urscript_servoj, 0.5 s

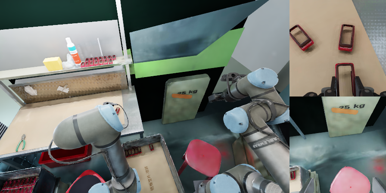R joints -73 -55 -111 -78 82 15, 380 -365 427, 49 -1 -87, -1 -100 1, 88. L joints -68 -109 -127 -9 77 26, 591 333 59, 49 -7 -87, -13 -99 0, 30. Camera -110 67 987, 71 -2 -71, -6 -100 -3
servoj([-1.2743, -0.9582, -1.9375, -1.3536, 1.4392, 0.2700]) # right
rq_move(0) # right
servoj([-1.1907, -1.8969, -2.2192, -0.1560, 1.3476, 0.4578]) # left
rq_move(169) # left

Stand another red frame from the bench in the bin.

servoj([-1.3365, -1.6592, -2.4315, -0.1351, 1.4594, 0.2361]) # left
rq_move(220) # left
